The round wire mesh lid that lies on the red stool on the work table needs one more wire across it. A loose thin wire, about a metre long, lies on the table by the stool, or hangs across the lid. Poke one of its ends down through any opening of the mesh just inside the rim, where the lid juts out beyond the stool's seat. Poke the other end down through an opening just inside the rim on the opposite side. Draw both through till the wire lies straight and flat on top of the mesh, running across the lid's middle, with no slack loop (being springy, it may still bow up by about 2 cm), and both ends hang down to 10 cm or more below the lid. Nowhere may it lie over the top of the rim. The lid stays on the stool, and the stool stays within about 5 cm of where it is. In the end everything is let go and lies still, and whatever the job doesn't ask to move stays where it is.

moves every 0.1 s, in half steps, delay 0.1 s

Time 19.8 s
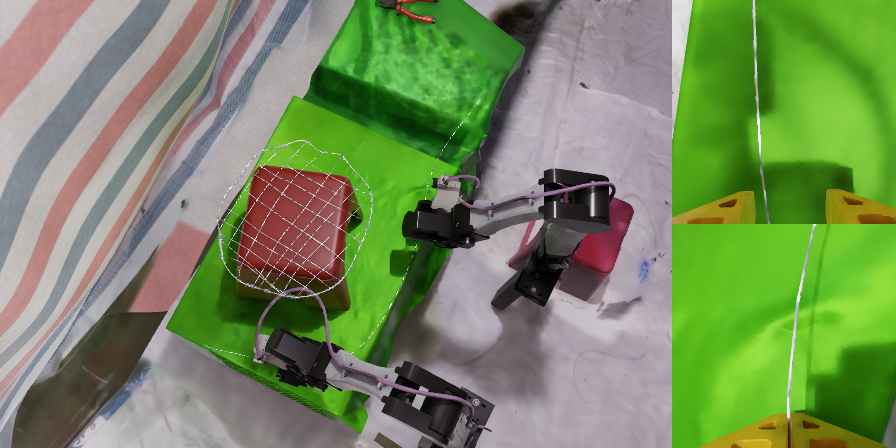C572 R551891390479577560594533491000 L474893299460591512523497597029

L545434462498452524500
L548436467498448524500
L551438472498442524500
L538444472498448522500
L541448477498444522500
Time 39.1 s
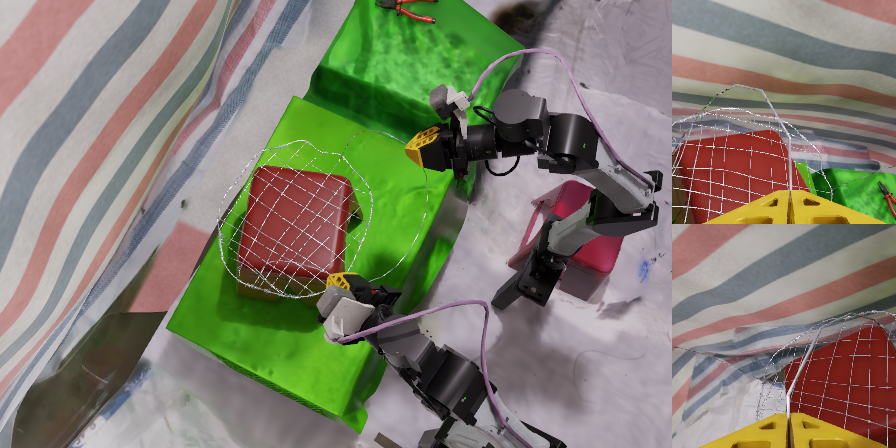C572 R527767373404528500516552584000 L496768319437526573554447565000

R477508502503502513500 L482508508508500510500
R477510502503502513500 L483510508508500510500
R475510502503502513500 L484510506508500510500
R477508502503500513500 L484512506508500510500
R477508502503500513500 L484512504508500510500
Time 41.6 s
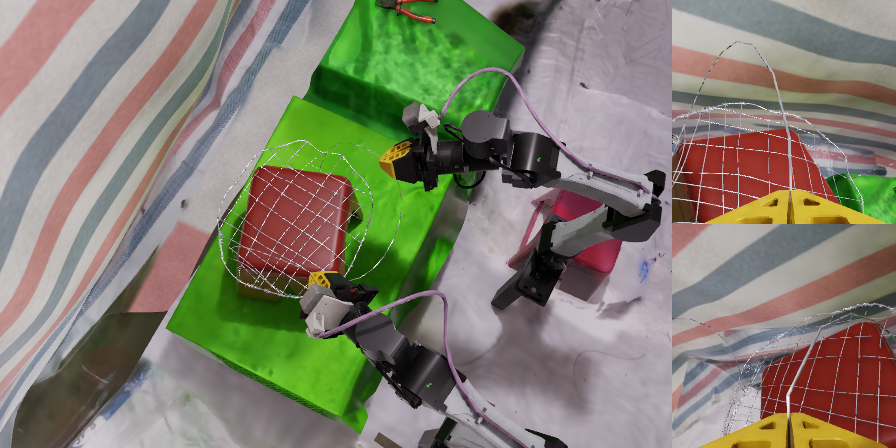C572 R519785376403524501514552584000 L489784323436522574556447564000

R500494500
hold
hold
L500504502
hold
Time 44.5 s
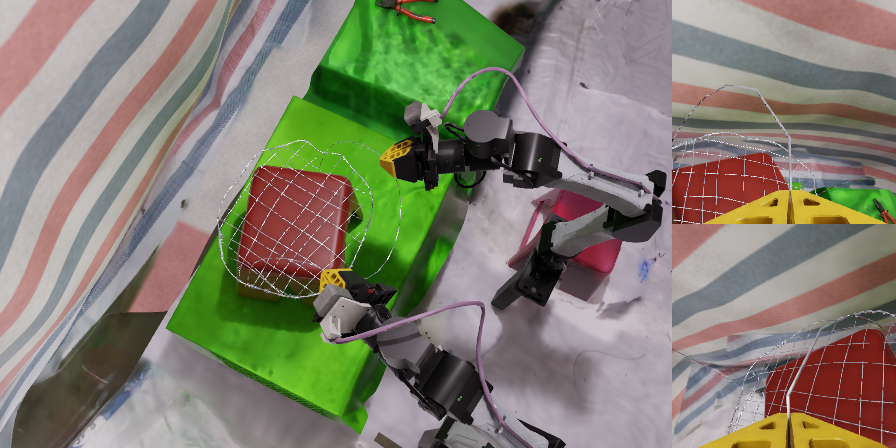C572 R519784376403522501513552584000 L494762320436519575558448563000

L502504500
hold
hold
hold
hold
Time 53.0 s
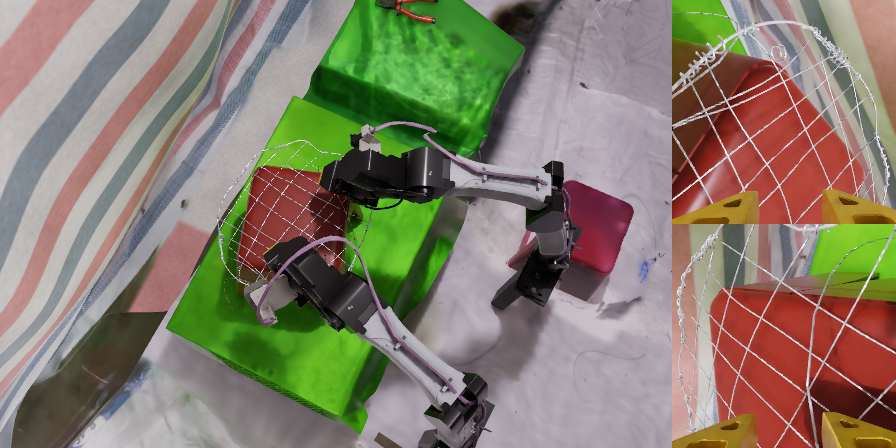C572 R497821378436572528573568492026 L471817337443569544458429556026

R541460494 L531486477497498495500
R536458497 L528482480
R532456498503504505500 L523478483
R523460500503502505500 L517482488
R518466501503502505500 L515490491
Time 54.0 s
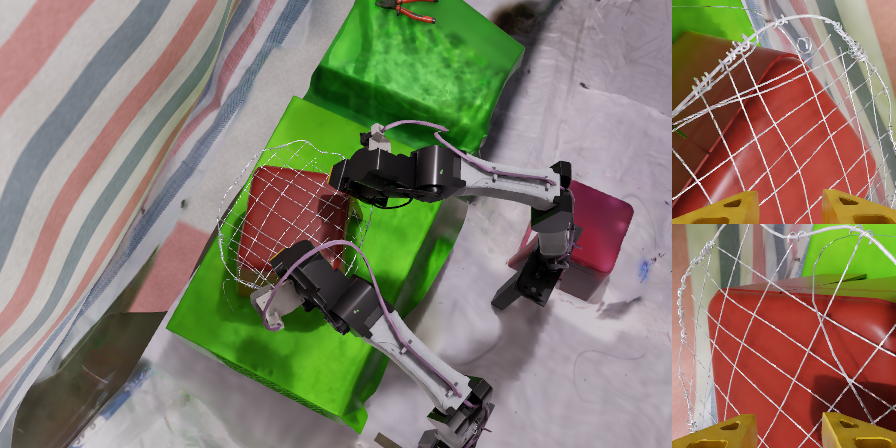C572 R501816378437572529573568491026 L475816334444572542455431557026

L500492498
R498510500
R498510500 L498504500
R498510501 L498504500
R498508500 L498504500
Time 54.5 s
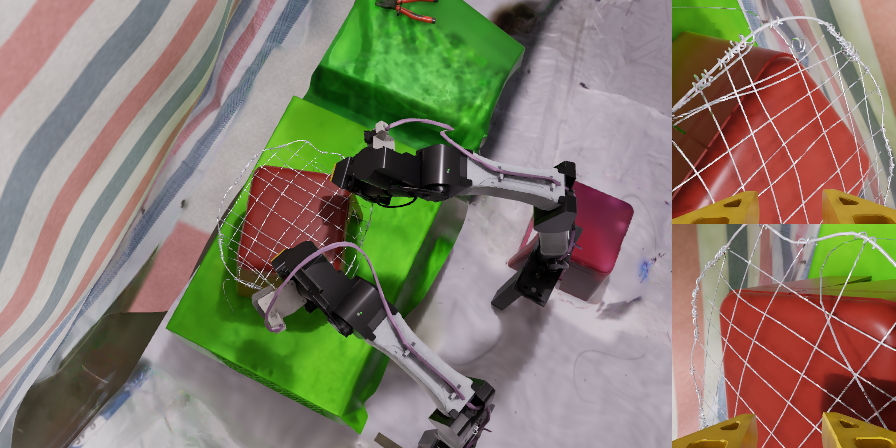C572 R502815378436571530572568491026 L475815334444571542455431557026

R496508499 L498504501
R498508501
R498508500
R496508499
R496508499
R496508499
R499508504502498500500 L496504499500502502500
R499510510506494501500 L493504494499504504500
R503508519511488505500 L485506486497510512500
R509492529516484510500 L482504481496516517500
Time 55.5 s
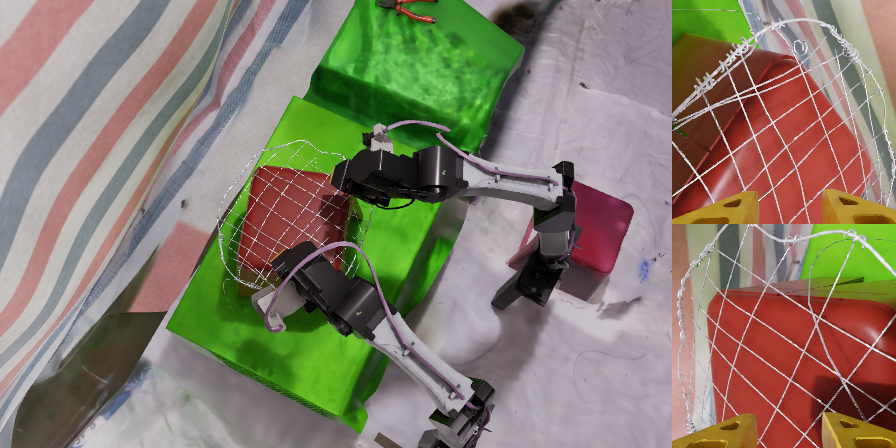C572 R502820378439574530576565494026 L475817333444571542456431558026

R514470541524476520505 L471500468496522526505
R515458553528470528505 L465492466498528532505
R512460557531462531505 L459490465497534538505
R505462555535458532500 L458488471497538543500
R499466551537454532500 L455488472497540545500
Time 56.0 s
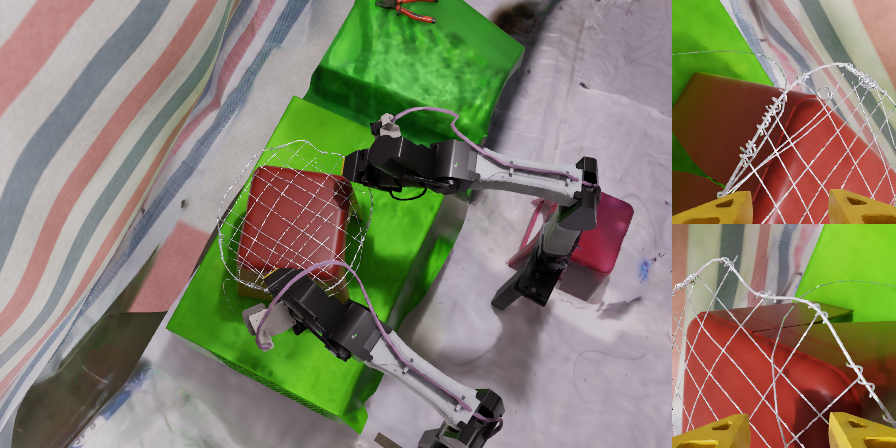C572 R508823389431566530571569513033 L469820323439565545473429565032

R498466547540452531500 L457488475496542547500
R500462548541452533505 L457484475496544547506
R501458546543452534505 L458482477496544548506
R503456544543450534506 L461480476496544548505
R504456542545450534500 L463480476496546550500
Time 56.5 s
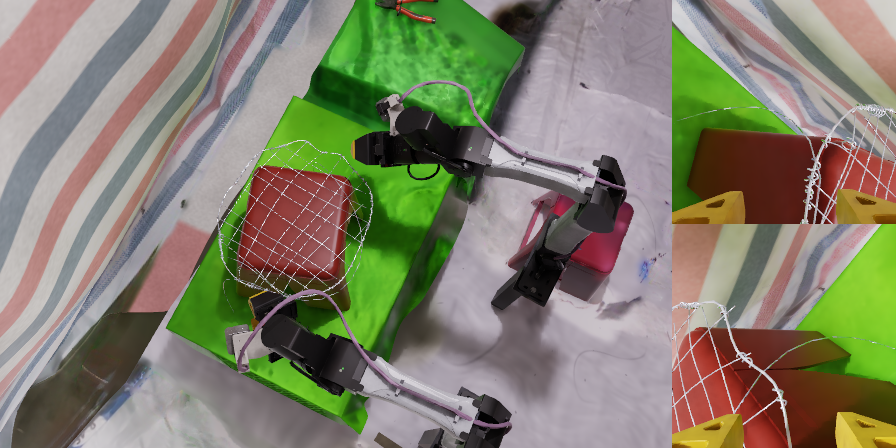C572 R511826402419554524559570541039 L459823314436554554500430571038

R506458541545448534500 L465480477496546550500
R507460537545448534500 L467482477496546550500
R503464528545448534500 L469492484496546550505
R501470521547448535500 L471504491494546548505
R493488511547448533505 L474524504493546546500
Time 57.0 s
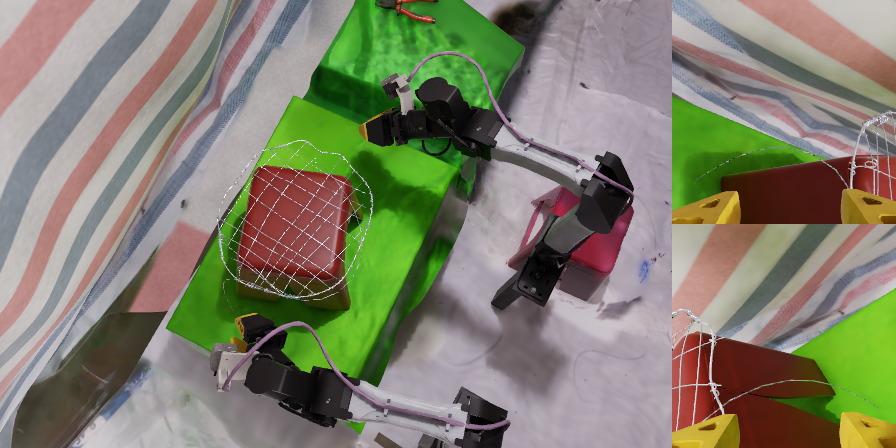C572 R514826413409539514538565566040 L452821306436540566532436570043

R488504505546448530505 L477538511493546546500
R480524497545448528500 L482550520493546546500
R477534492545450528500 L486552523492544548500
R478536488546452528500 L489550528494542548500
R479534486546452530500 L491550529494542550500
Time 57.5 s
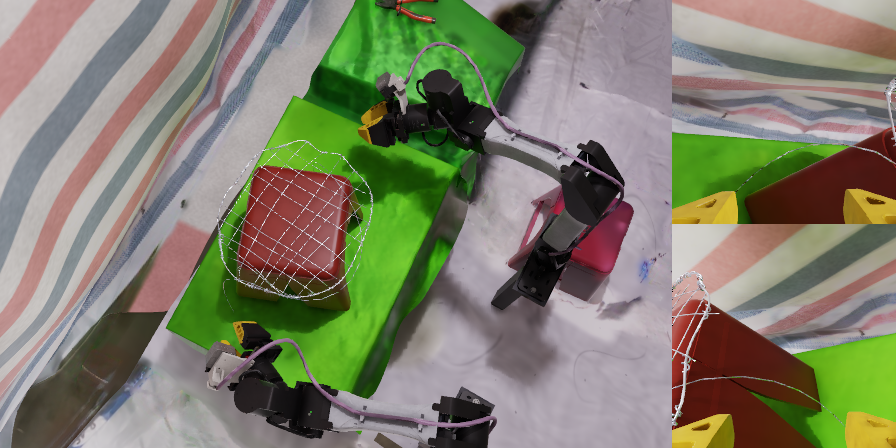C572 R511835415404528496512552585045 L449832308445531577559449563043

R480532489548454531500 L491550527494542550500
R482534489548454531500 L492552525494540550500
R485538488546454530500 L492554523494540550500
R488540489546454530500 L495556521496540550500
R488540489546454530500 L497558522496540548500
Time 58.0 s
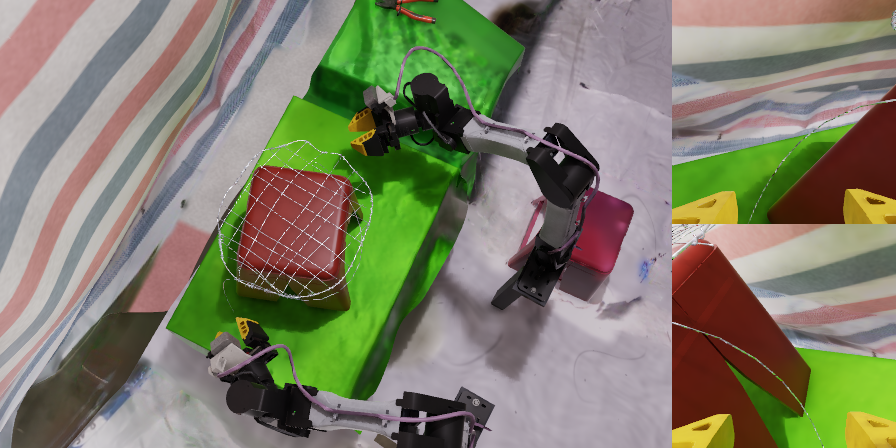C572 R506847414405520478485532593045 L446843313456523587581469550043

R490536491544456530500 L501558521495540546500
R491512494536464528500 L505540514497530536500
R493502496534468527500 L505534512497528534500
R495498497531470524500 L503526511497526534500
R494504499530472522500 L501532511498526531500
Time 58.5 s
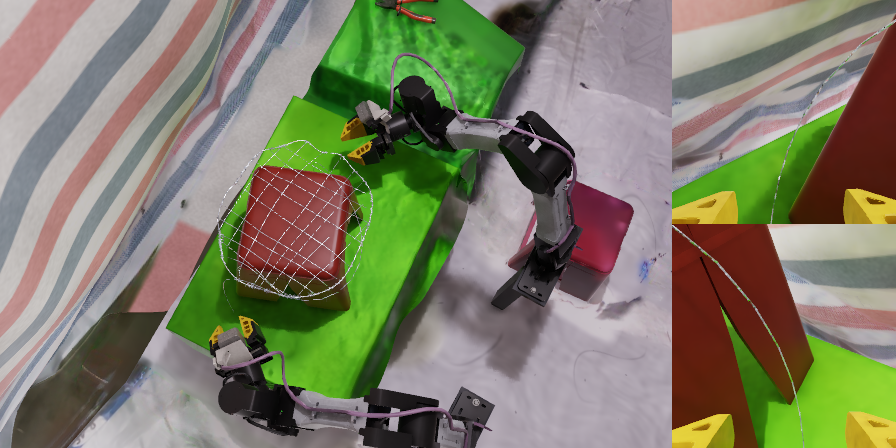C572 R503855413409516463465513593045 L445852316466519592592487537043

R498508500522478518500 L500526506498522522500
R502510499517480515500 L500518506499520520500
R502510499514482512500 L500510506501518521500
R502508500514482512500 L499516506501516519500
R502510500512482511500 L499524504500516516500
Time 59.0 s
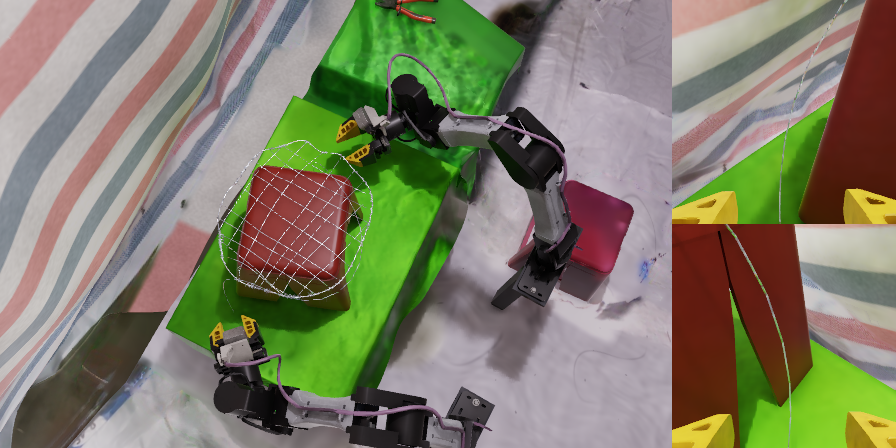C572 R501858413411515457456500590045 L445856318472517594596497529043

R504508501508486508500 L501520502501514513500
R506510501507486506500 L501514504501514513500
R506510501507486506500 L501514504501514513500
R506506501504486507500 L500512502501512511500
R506506501501490504500 L501514502502512507500
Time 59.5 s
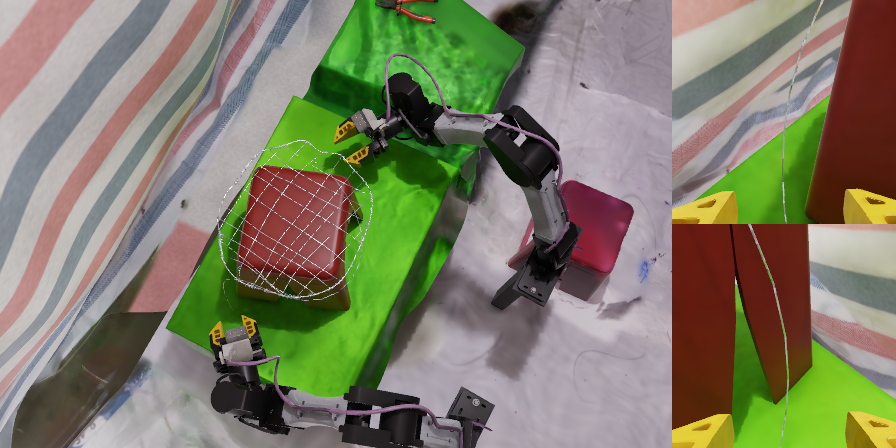C572 R500860413413515453452493587045 L445858318474517595597503526043

R508504500499492504500 L504510501501510504500
R508500502499492504500 L504508501501510504500
R508498502499492504500 L502508500501508502500
R508498502499492504500 L504510501502508500500
R506500501500494502500 L504510499502506499500
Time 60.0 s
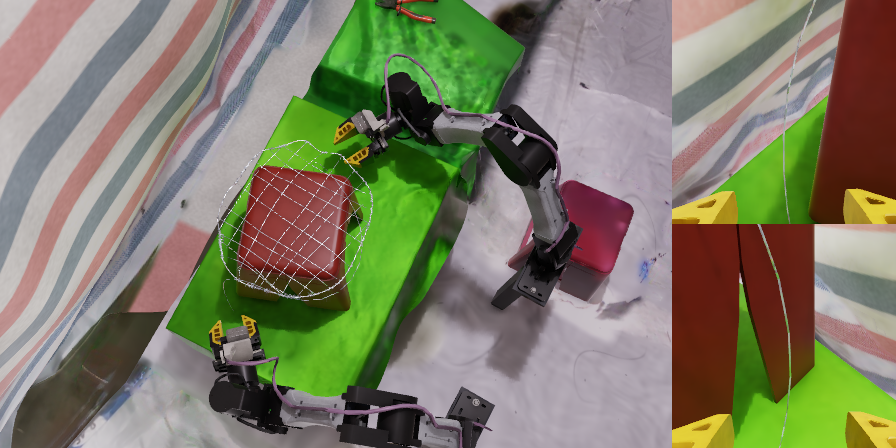C572 R500860413414514451450493586045 L445858319476516596597505523043

R504500501 L502510499
L500504498
hold
L499496498
L498496500
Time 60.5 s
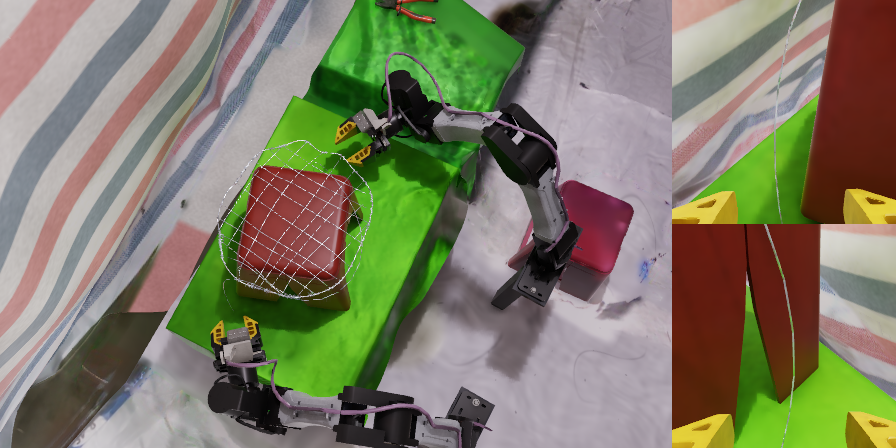C572 R501860413415514449448493585045 L445860319479516596598504521043

hold
hold
hold
hold
hold
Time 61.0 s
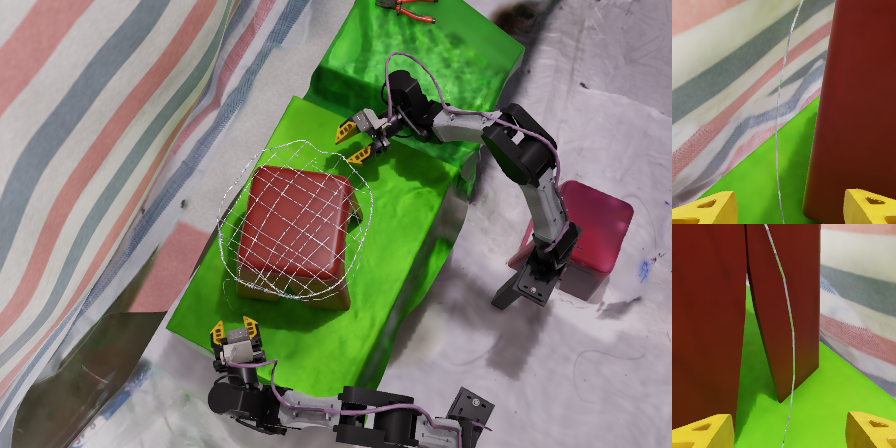C572 R501860413415514449448493585045 L445859319478515596598505521043

R493500496 L496500507
R485502492 L494502517500496500500
R467504483500502500495 L487504536500490500493
R450506477500502500495 L479508552499484498493
R436506467500502500493 L476512570499484498491
R431506462 L473512576499482498494
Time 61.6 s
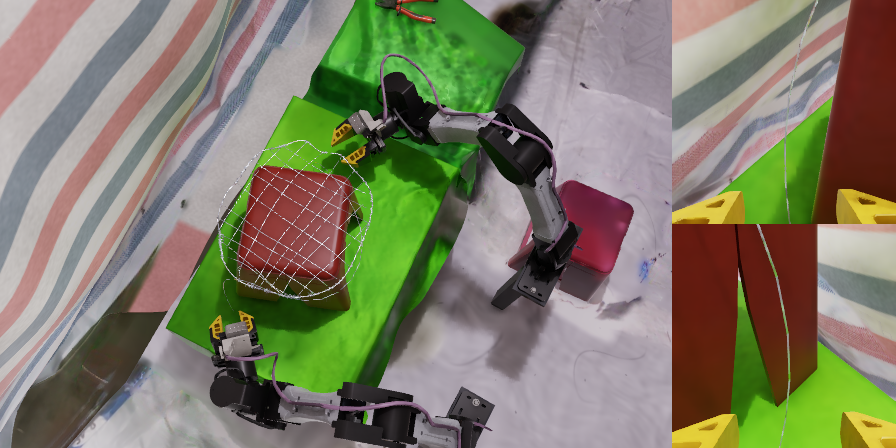C572 R496862411415514449447493585039 L443860325475516596597506525035

R435504465501504502495 L469510566500484498493
R439502472 L467510558500486498500
R442500475501506502500 L468508552500488498500
R444500476 L471510550500490498500
R456498479 L479508542500492498500
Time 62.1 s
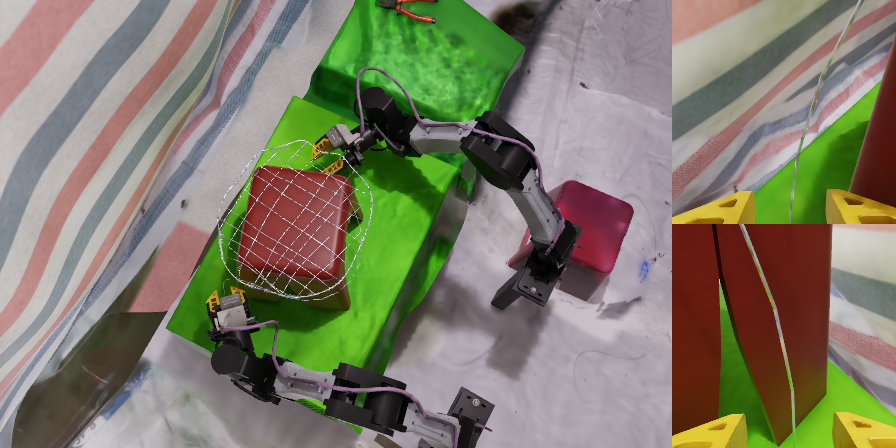C572 R485864405416514448447493585034 L438861336470516594595506529029

R465498483 L485508533499494498500
R478498490500504502466 L491508520499496498472
R484496496500504502466 L495506511499496498472
R489494495501504502488 L498508510499496496490
R489494495 L500512508499496496500
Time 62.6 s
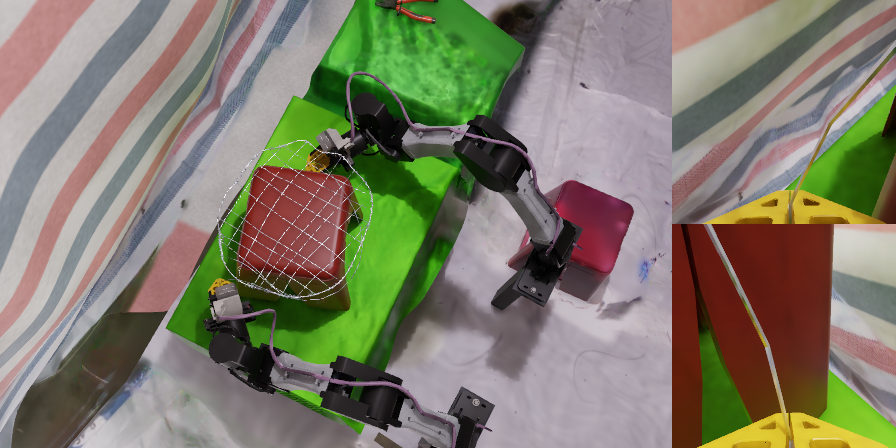C572 R482865403415514449448494585001 L436861340469515594595507531000

R489494495 L502512509
R489494493 L502512509
R491494494 L502510507
R495496495 L503508505
R498496500 L502506500
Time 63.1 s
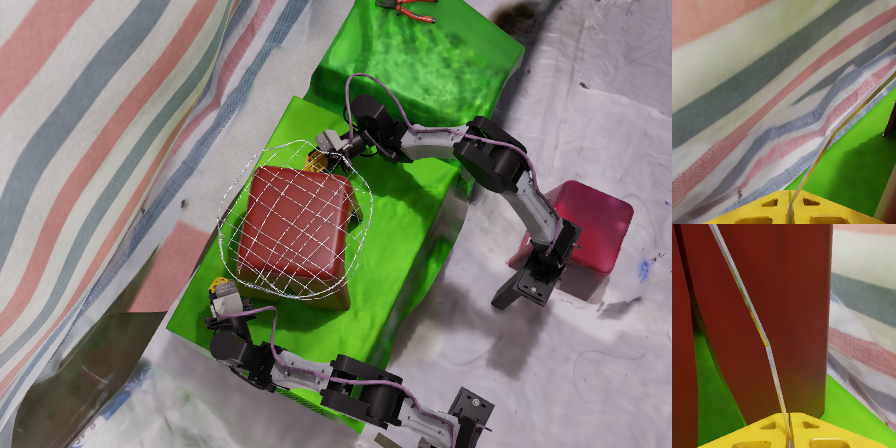C572 R481864402415514450449492585001 L436862341468516593595506532000

L500504498
R505500503502502499500 L504506493498500500500
R509502506504504499500 L505508489496500501500
R522506512511508497500 L506512475490498506500
R533510517516512494500 L510514461485496511500
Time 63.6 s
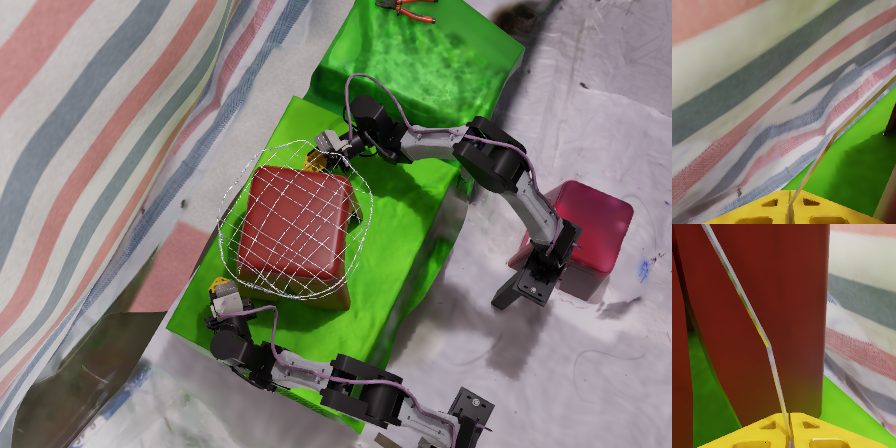C572 R480864403414514452450491586001 L437863340467517593595506532000

R548512522523516491500 L513514450480494514500
R554500530529518493500 L508502434477492519500
R558490539534522496500 L506484425475490527500
R559488544536522497500 L506474425476490531500
R560496540536522495500 L508478428474492530500
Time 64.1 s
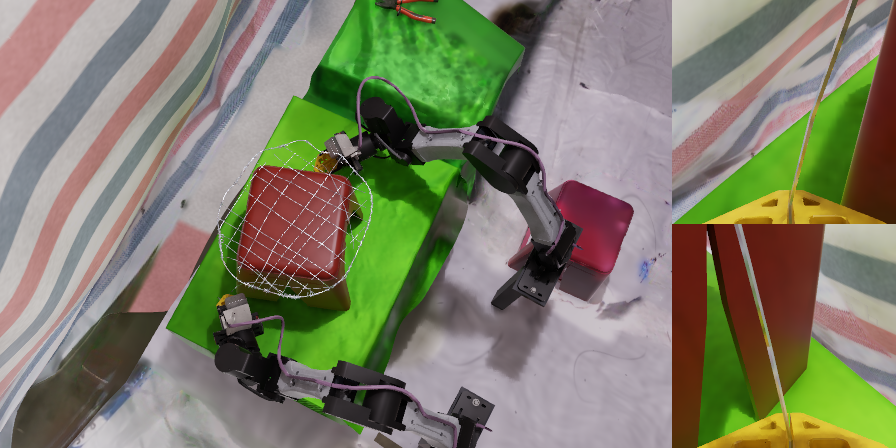C572 R489868407410525464459481589001 L439871330462527588592516535000

R561502538537522493500 L509486430474492529500
R559504536535522492500 L510490435475494527500
R554500532531520493500 L511490441476494523500
R546498530526516494500 L507486448481494520500
R534492521519510497500 L505478464485496517500
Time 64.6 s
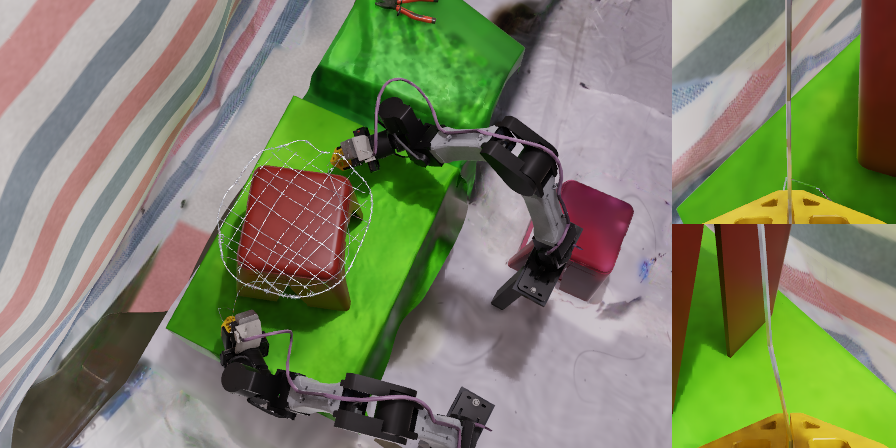C572 R497870412408534480468466589001 L441873320455534582588532535000

R532492519517508496500 L504478468488498515500
R531492514515508498500 L505476470490498514500
R534492513513508497500 L506478468491498512500
R532490512513508497500 L506476468491498512500
R528486511513506499500 L505474472493498511500
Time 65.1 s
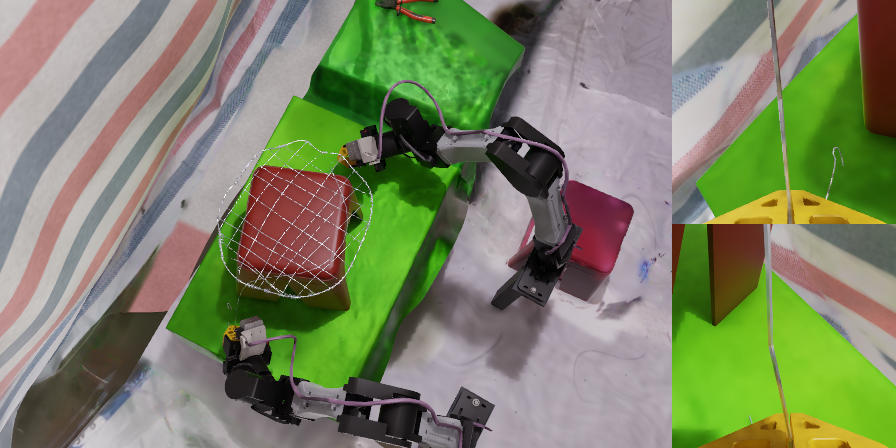C572 R500872414408538487471461587001 L442874316452537579586539534000

R528484511513506499500 L507474473493498511500
R528484511513506499500 L507474473493498511500
R526484511510504501500 L504472476494498509500
R521484507508504502500 L502472482496498509500
R519484505506502501500 L501470486498500508500
